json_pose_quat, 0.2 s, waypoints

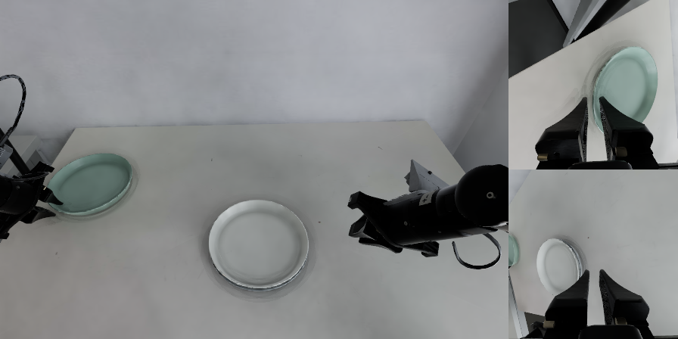R 279 -152 91, 36 38 -85, -27 -83 -49, 18. L 381 429 31, 46 -6 -89, 79 -43 44, 21. Camera 10 9 507, 71 2 -71, 1 -100 -2
{"right": {"position": [0.279, -0.152, 0.091], "rotation": [0.231, -0.945, 0.177, -0.149], "gripper": 0.018}, "left": {"position": [0.381, 0.429, 0.031], "rotation": [0.149, 0.825, 0.512, 0.186], "gripper": 0.021}}

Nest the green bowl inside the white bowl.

{"right": {"rotation": [0.232, -0.945, 0.178, -0.149], "gripper": 0.017}, "left": {"position": [0.382, 0.428, 0.026], "rotation": [0.146, 0.826, 0.513, 0.182], "gripper": 0.022}}
